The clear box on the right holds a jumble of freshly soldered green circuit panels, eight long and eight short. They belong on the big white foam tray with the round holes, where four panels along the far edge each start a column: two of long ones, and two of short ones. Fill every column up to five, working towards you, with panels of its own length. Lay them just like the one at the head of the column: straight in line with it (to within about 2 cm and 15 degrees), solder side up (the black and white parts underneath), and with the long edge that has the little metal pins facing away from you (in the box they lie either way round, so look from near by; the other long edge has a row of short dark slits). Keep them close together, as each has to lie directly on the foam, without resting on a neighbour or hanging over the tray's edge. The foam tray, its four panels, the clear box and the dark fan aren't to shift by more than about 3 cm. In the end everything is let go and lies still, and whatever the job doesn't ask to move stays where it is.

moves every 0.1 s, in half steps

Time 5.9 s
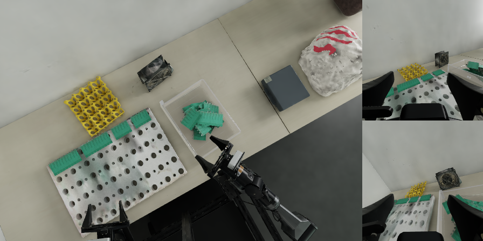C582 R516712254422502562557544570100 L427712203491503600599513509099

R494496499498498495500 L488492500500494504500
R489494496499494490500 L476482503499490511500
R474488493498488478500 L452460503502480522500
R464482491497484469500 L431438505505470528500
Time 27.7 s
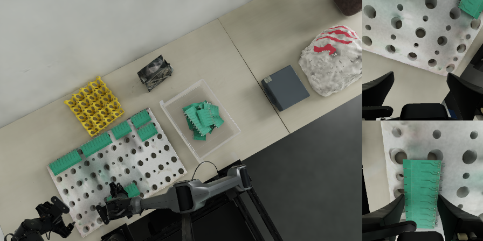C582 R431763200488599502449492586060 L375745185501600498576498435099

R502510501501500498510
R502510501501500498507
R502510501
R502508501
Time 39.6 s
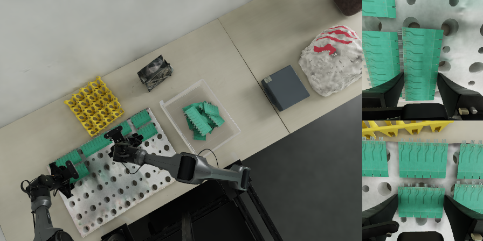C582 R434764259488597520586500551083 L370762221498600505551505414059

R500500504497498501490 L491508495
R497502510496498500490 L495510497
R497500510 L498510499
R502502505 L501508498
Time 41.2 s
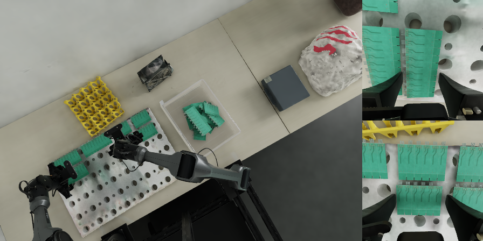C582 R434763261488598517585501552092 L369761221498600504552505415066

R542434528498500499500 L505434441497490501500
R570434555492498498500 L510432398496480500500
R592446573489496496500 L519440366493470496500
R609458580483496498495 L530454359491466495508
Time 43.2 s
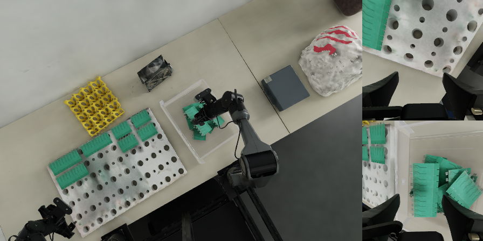C582 R516746286457589487572542555078 L378745184500600498577499437082

R502502505
R500500504
R498498504
R498498504
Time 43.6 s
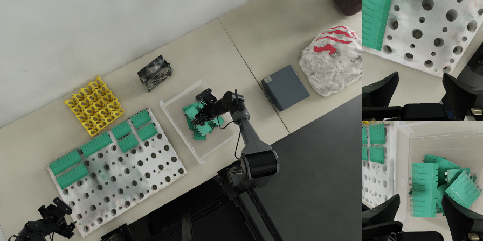C582 R517747286457589488572542556078 L378745184500600498577499437082

R498498504
R498498504
hold
hold
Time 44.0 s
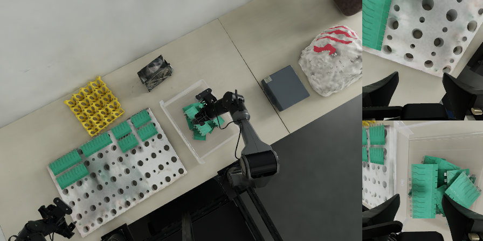C582 R517747287457589489572542556078 L378745184500600498577499437082

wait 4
R506508494
R510518490503498499500
R510532482505498498500
R506542481505498498500
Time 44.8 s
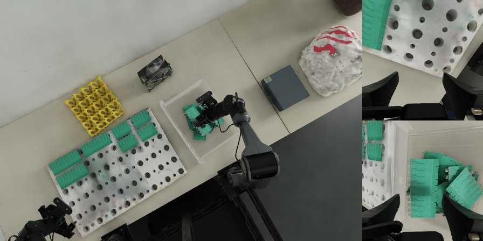C582 R518750284457590489571541557078 L378745184500600498577499437082

R501542485
R497536489505500498500
R494526494
R492520493
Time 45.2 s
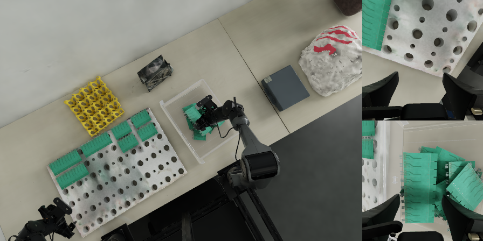C582 R518755283458590493572538557078 L378745184500600498577499437082

R493512496
R496508495
R497508496
R497508496
R497506496
R497506496
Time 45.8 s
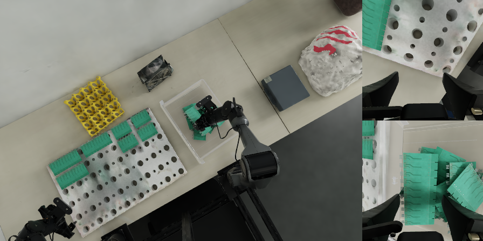C582 R518756283458590494572538558078 L378745184500600498577499437082

R497506496
R499504497
hold
hold
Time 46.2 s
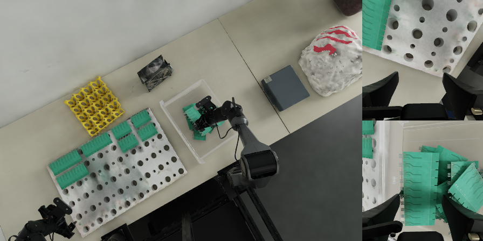C582 R517756282458590493572538558078 L378745184500600498577499437082

hold
R500500500498500499473
R500500500498500499473
R500500500500500500486
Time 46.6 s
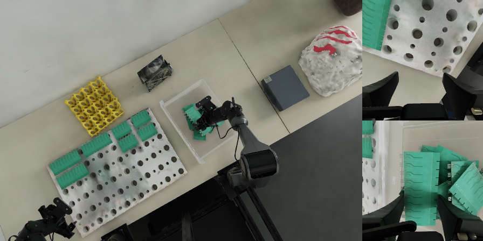C582 R517756282458590492572539557060 L378745184500600498577499437082

R500498500500500500492
R500498500500498500492
R500498500500498500492
R500486500
R500476500
R489448494
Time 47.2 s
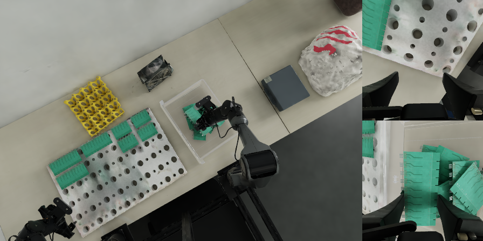C582 R517755282458590491572539558060 L378745184500600498577499437082

R482422488
R443418480505482498490
R409426470507466495490
R382450465509450491490
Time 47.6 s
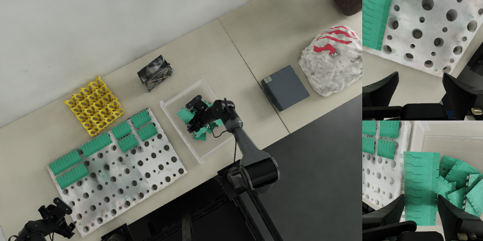C582 R506743278461591488564537567059 L378745184500600498577499437082

R373468462512442491490
R372490455512440491490
R374502447511442492490
R377508437513444493490
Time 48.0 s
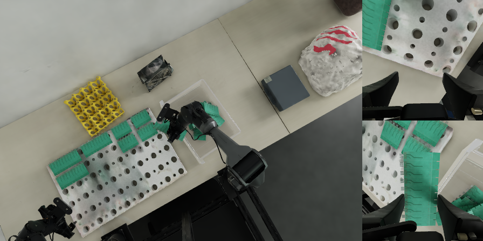C582 R484741270471594481538529588059 L378745184500600498577499437082

R381510430515444494490
R387512419514446496490
R391514412513448498490
R398516403514450499490
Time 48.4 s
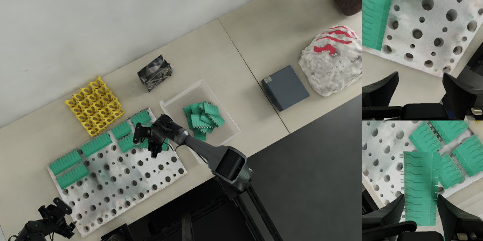C582 R465744256479596480508522597059 L378745184500600498577499437082

R404516397513452501490
R412516390513454501490
R417516386512456502490
R427518380512456502490
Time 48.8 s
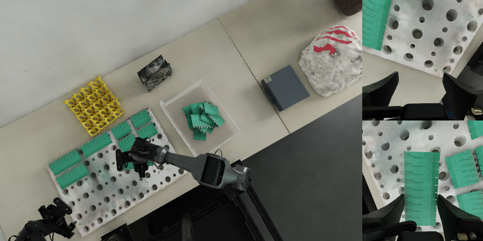C582 R450748236485597481480516597059 L378745184500600498577499437082

R433520377511458504490
R441522371511460504490
R447524368511460506490
R455524382511468506490
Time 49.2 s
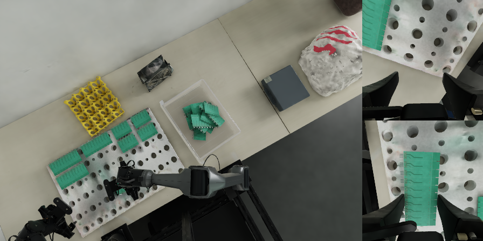C582 R440753213488598483456510589059 L378745184500600498577499437082

R461526396509474505490
R464532432504486505490
R468538459503494504490
R478530486
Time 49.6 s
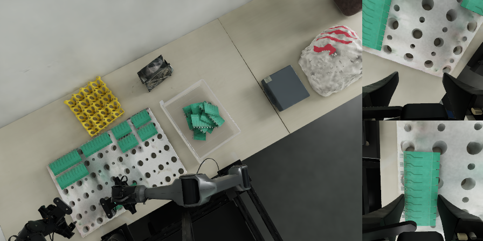C582 R436760201491598484447509585059 L378745184500600498577499437082

R483518498
R485504503502502505490
R485494503501502507490
R487492502501502507490
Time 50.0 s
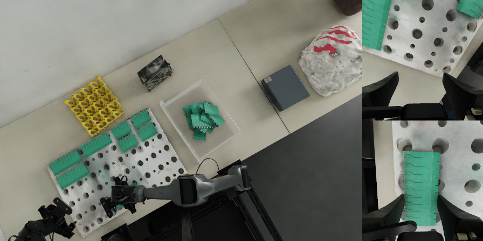C582 R436763201491598485448508585059 L378745184500600498577499437082

R487492502501502507490
R489492503499502506490
R490492501
R492492502
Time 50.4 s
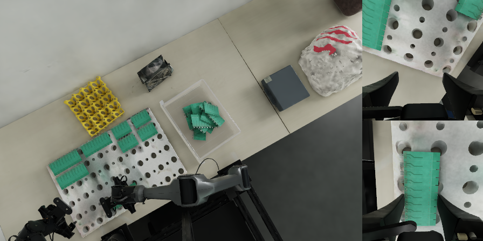C582 R435763201490598485448508585059 L378745184500600498577499437082

R495494502
R496494503
R497494501
R500494500
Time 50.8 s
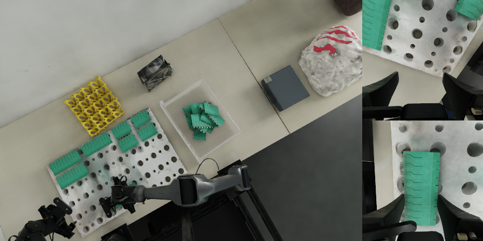C582 R434762201489598485448507585059 L378745184500600498577499437082

R500496500
hold
hold
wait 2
R502506501504500502490
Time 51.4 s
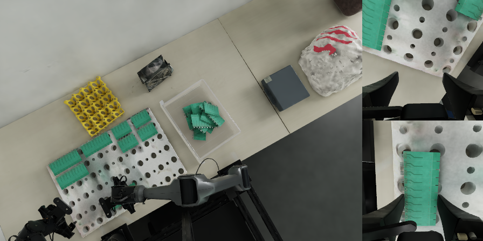C582 R434762201488598485448507585059 L378745184500600498577499437082

R502512501505502503490
R502514501
R501512498
R502506496
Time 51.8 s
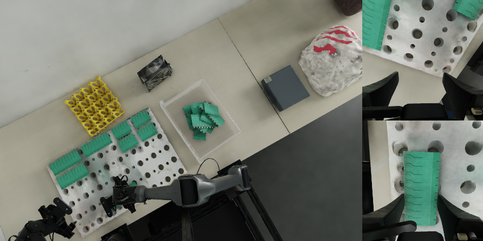C582 R434763202487598487449505586059 L378745184500600498577499437082

R502504496
R502504496501498498514
R502502496501498498510
R502502496500498500505
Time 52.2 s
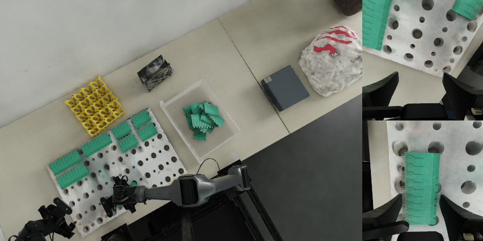C582 R434764202487598487449505586069 L378745184500600498577499437082

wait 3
R504486502
R506472506
R520460534501506498500 L509502509500502500500
R532454561502512496500 L519504520501504498500
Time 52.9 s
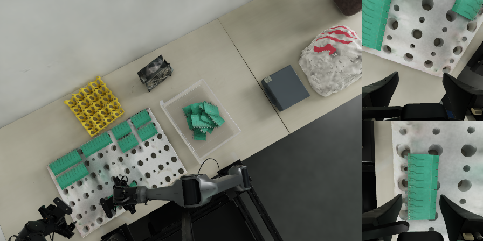C582 R435760201485598487449504586069 L378745183501600498577498437082

R540464602501530494500 L539510537501508498500
R540476634499548493500 L555516553501512498500
R543486649500560491510 L577520563501516498495
R545490650500564491510 L592524569503518499495
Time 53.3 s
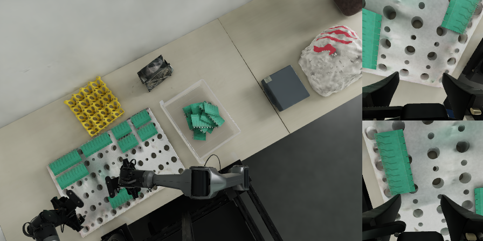C582 R442754222487599491472505596076 L389748191503600496571495429079

R551490644501564494515 L604524564503518499500
R557490641500566496511 L610524558504516497500
R564492636500568496515 L615524545502516496500
R568492633500568496511 L616524534502516496500
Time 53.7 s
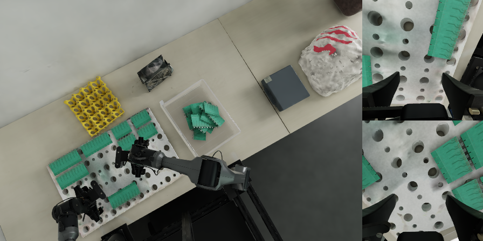C582 R452753245488599496509505599096 L407752198503600494561494421078

R576494628500570496505 L609524521502514496500
R583494623500570496500 L601520512502512496500
R591494616500572496500 L584516505503510499500
R596494612500572496500 L571514503503508499500
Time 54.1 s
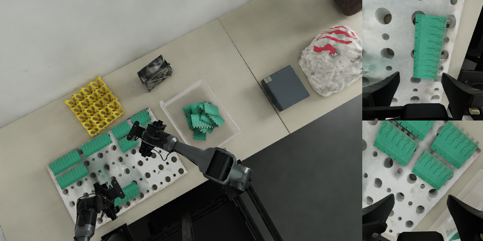C582 R466751264490600500547504588098 L422755199502600492553492416078

R604496605500572496500 L552510501
R610496599499574497500 L538506502504502497500
R616498591499574497500 L523504504
R620498584499574497500 L515502506
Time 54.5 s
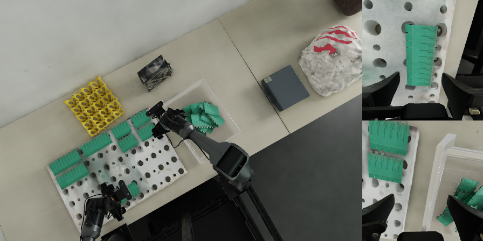C582 R481751278493600503576503565098 L427756198502600492551492414078

R625500576500574496500 L510500508
R629502569500574496500 L507500508
R634504560500574496500 L508500507
R637506555502574496500 L508500507
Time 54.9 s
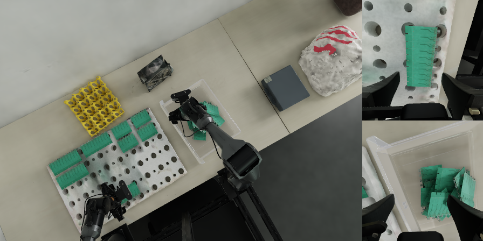C582 R504751290498600506597501524098 L428756198502600493551492414078

R629508544501568498500 L506500506
R621510537501562498500 L503500504
R602512531501550498500
R588514526501540498500
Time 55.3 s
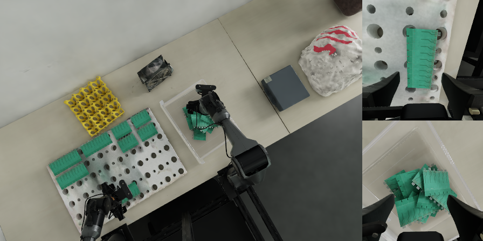C582 R523752296501600506600499491098 L428756199503600494552493415078

R564514521501526498500
R547512519501516498500
R525508512500508500500
R515508506
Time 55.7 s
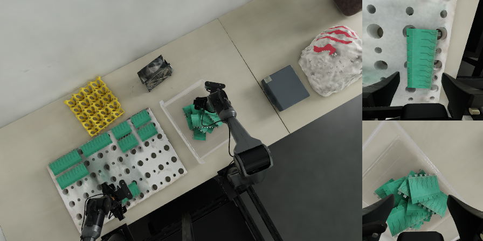C582 R529753299502600507598500482098 L428756199503600494552493415078

R511508501
R509508500
R507508499
R507508499
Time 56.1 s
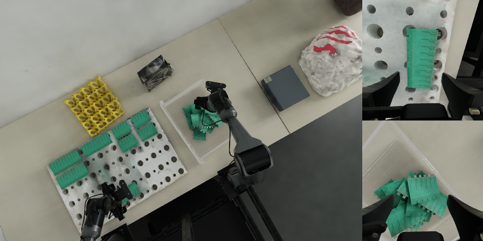C582 R530753299502600508598500481098 L428756199503600494552493415078

R505508498
R504508497
R501506498
hold
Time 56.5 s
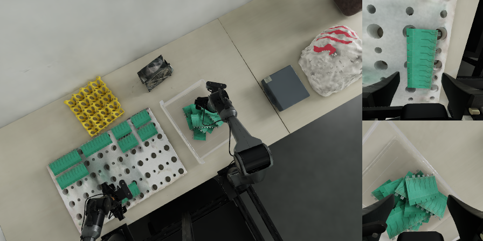C582 R530754299502600507598499481098 L428756199503600494552493415078

hold
hold
hold
R505504503500498500477 L501516503498502499500
R513508505500494500477 L502532505
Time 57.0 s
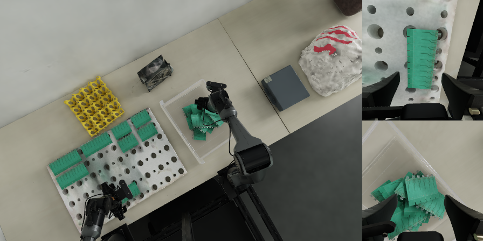C582 R531754299502600507598499482082 L428757199503600494552493415078

R511522504500494500466 L501542503
R507534504498496499476 L503546499
R502532501500498500465 L502536496
R500524500500500500475 L501524498
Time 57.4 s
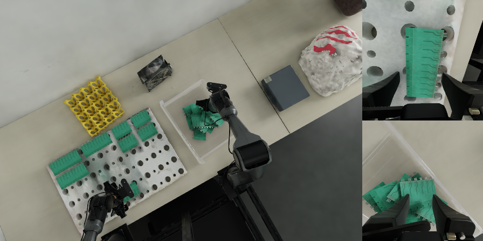C582 R532759300502600506599499484036 L428763199503600494552493415078

R500518500500500500467 L501514498
R499516502500500500478 L501508498
R499518502500500500491 L502506496
R500520500 L500506496
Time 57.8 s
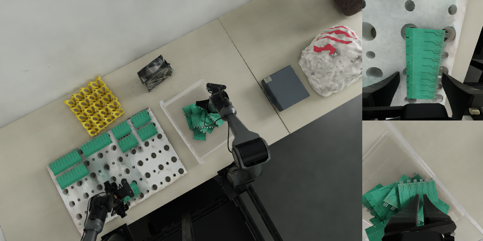C582 R532762300502600506599499484007 L428764200503600494552493415078

R500514500 L500506496
R500508500 L501504498
R492504493 L501504498
R486504488
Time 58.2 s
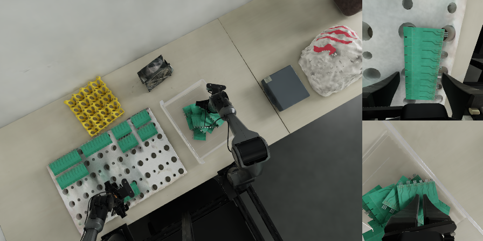C582 R532763300502600507599499484007 L429764199503600493551492414078

R479502484
R477502480
R474502477
R473502474
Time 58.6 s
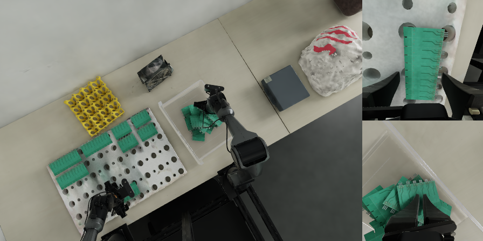C582 R529763299502600507599500483007 L429764199503600493551492414078

R480502478
R486502483
R493502487
R493502487
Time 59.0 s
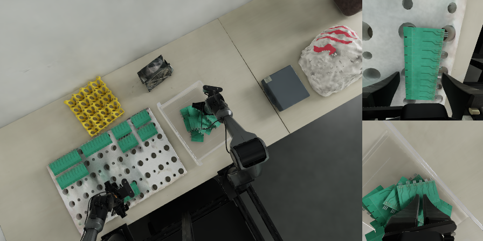C582 R528763298502600507599500483006 L429764199503600493551492414078

R493486487
R495472488
R500448488494498503500
R505428491489498508500
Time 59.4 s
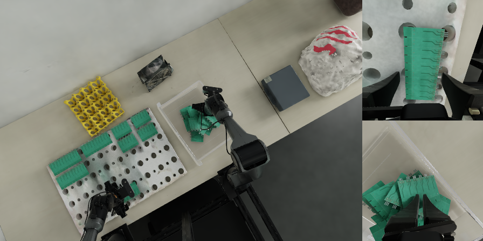C582 R528760296502600504599499484006 L429764199503600493551492414078

R504438493479494530531
R507458492470490550531
R504474502474488563540
R495480513483486568533
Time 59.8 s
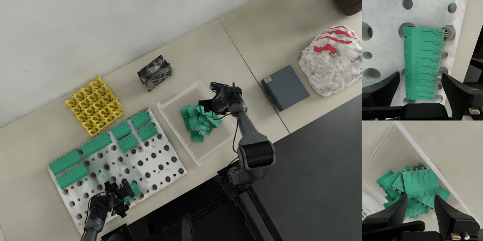C582 R529754295476596489596522486056 L429764199503600493551492414078

R493492526491490559540
R494500531495492550536
R495508525496496532521
R496512516495496518506
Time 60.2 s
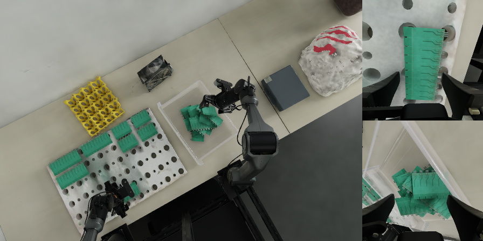C582 R528754298452586483588546486098 L429764199503600493551492414078

R502510513499498506500
R507508513
R509504512
R509504512
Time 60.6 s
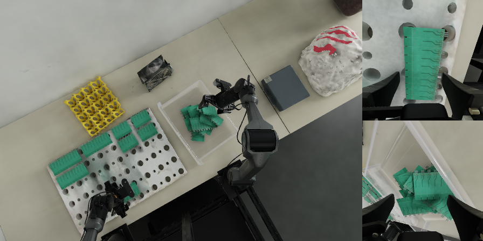C582 R527755297451585481587547486098 L429764199503600493551492414078

R509504512
R511504513
R509504512
R507504508
R504504505
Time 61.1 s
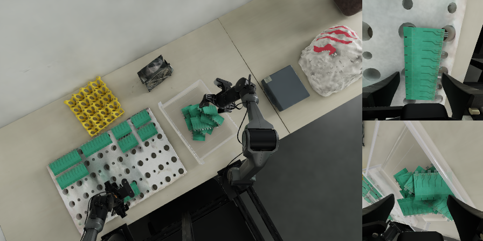C582 R528755299450585482587548487098 L429764199503600493551492414078

R504504505
R504502505
R503502504
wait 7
L500500500500500500474
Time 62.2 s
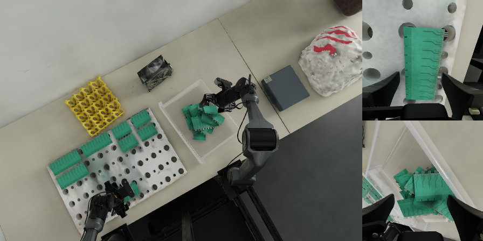C582 R528755299450585482587548487098 L429764200503600494551493414071

L500500500500500500473
L500498496497500501487
L500498496497500501492
L500498496497500501492
L500498496497500501492
R501484498504500502500 L497488496
